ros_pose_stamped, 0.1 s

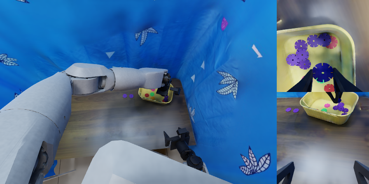R 297 -71 161, 64 51 -57, 56 -82 -11, 88. L 536 39 97, 1 -17 -99, -100 1 -1, 30. Base. Head 20 66. Camera 137 78 968, 37 13 -92, 35 -94 0
right_pose: {position: {x: 0.2975, y: -0.0714, z: 0.1615}, orientation: {x: -0.854, y: -0.239, z: -0.424, w: 0.182}}
right_gripper: {position: 0.0881}
left_pose: {position: {x: 0.5358, y: 0.0386, z: 0.0966}, orientation: {x: 0.702, y: -0.707, z: 0.065, w: 0.056}}
left_gripper: {position: 0.0304}
base: {forward: 0.0000, left: 0.0000, turn_left: 0.000}
head: {pan: 0.353, tilt: 1.159}

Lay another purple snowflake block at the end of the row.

right_pose: {position: {x: 0.2972, y: -0.0713, z: 0.1612}, orientation: {x: -0.854, y: -0.239, z: -0.424, w: 0.182}}
right_gripper: {position: 0.0900}
left_pose: {position: {x: 0.5340, y: 0.0544, z: 0.1010}, orientation: {x: 0.712, y: -0.697, z: 0.070, w: 0.054}}
left_gripper: {position: 0.0252}
